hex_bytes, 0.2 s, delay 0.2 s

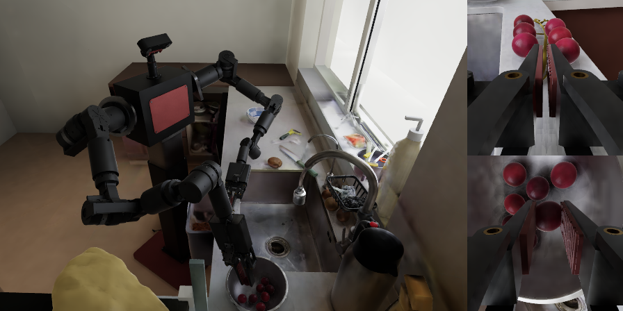R 38 760 472, 27 94 -21, -87 33 37, 20. L -15 806 800, -20 28 -94, -98 0 21, 3. Camera 824, 0 57 82, 100 0 0

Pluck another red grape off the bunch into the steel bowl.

802808802800800800C3D800800800800800800FFF
